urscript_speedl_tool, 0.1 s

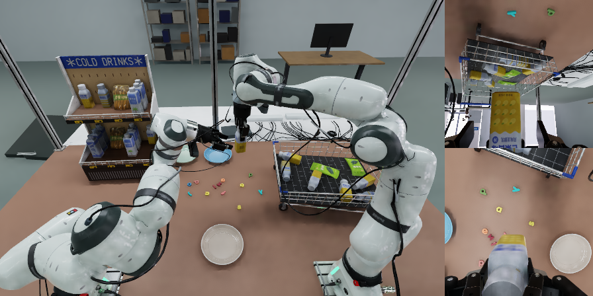R 82 564 818, 0 100 0, 24 0 -97, 46. L 30 592 807, 85 48 22, -24 0 97, 78. Camera 996, 0 61 79, 100 0 0

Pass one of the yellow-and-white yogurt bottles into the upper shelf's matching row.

speedl(in_tool([0.000, 0.000, 0.000, 0.00, 0.00, 0.00]), a=5) # right
rq_move(237) # right
speedl(in_tool([-0.032, -0.002, 0.021, 0.00, 0.03, -0.03]), a=5) # left
rq_move(33) # left
